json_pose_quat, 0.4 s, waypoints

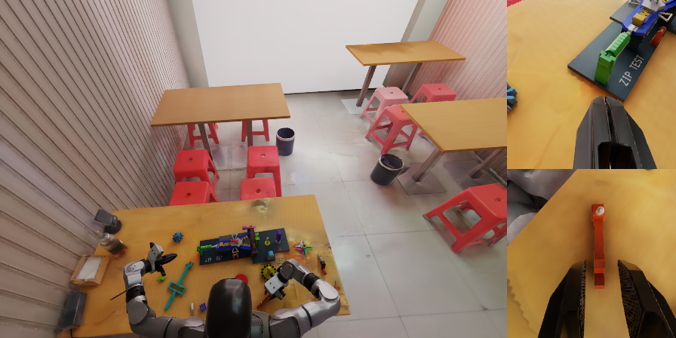R 141 -111 30, -40 57 -71, 81 59 1, 22. L 306 288 131, 50 -71 -50, -78 -62 10, 0. Camera -74 -67 1085, 67 -2 -74, -6 -100 -3
{"right": {"position": [0.141, -0.111, 0.030], "rotation": [0.334, -0.419, -0.825, -0.176], "gripper": 0.022}, "left": {"position": [0.306, 0.288, 0.131], "rotation": [0.257, 0.790, -0.354, 0.430], "gripper": 0.000}}

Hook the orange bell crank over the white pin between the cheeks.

{"right": {"position": [0.135, -0.104, 0.021], "rotation": [0.336, -0.421, -0.824, -0.174]}, "left": {"rotation": [0.258, 0.789, -0.354, 0.430]}}
